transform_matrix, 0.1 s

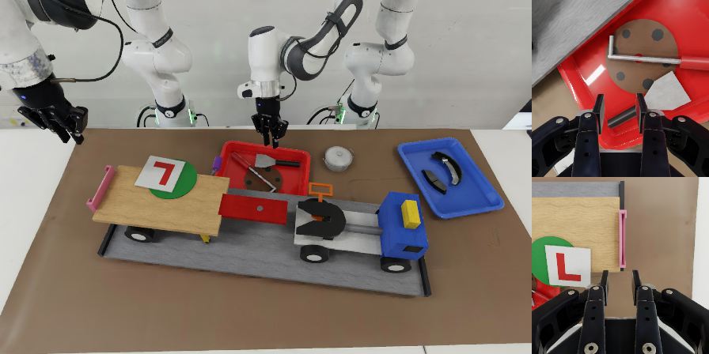R 540 -478 387, 0 -1 -100, -15 -99 1, 28. L 351 -10 153, 36 10 -93, -63 -71 -32, 35. Camera 1029 -78 907, -58 5 -81, 4 100 3
right matrix: 0.988 -0.151 -0.002 0.540 -0.151 -0.988 -0.006 -0.478 -0.001 0.007 -1.000 0.387; gripper: 0.028
left matrix: 0.687 -0.633 0.358 0.351 -0.702 -0.705 0.099 -0.010 0.190 -0.319 -0.929 0.153; gripper: 0.035

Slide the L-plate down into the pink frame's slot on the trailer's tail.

right matrix: 0.989 -0.151 -0.002 0.540 -0.151 -0.988 -0.006 -0.478 -0.001 0.007 -1.000 0.387
left matrix: 0.588 -0.682 0.434 0.349 -0.773 -0.632 0.055 -0.063 0.237 -0.368 -0.899 0.145
